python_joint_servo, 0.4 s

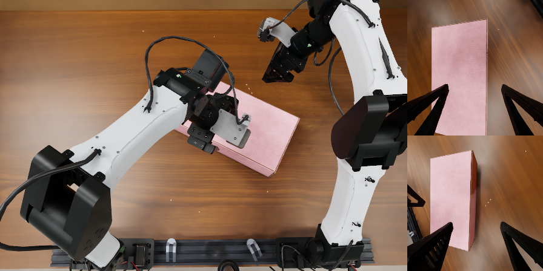R joints 3 132 128 -85 -26 -58, 441 -146 164, -4 46 -89, 87 -43 -25, 80. L joints -33 105 80 -52 23 84, 285 -21 136, -5 -45 -89, -87 46 -19, 90. Camera 65 30 788, 30 0 -95, -1 -100 0
right.servo_j([0.052, 2.305, 2.233, -1.491, -0.459, -1.014])
right.gripper.move(0.080)
left.servo_j([-0.570, 1.828, 1.396, -0.899, 0.401, 1.468])
left.gripper.move(0.090)

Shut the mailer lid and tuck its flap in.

finish()
